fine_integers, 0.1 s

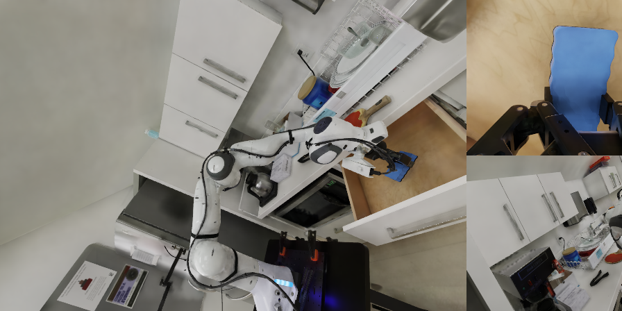R 494 -374 -113, 3 -3 -100, 61 79 -1, 47. Camera 4 -774 540, 48 86 -14, 30 -31 -90
49369,-37364,-11339,10065,29360,-343,4701

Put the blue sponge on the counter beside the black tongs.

47808,-32704,-1858,8605,29554,518,678
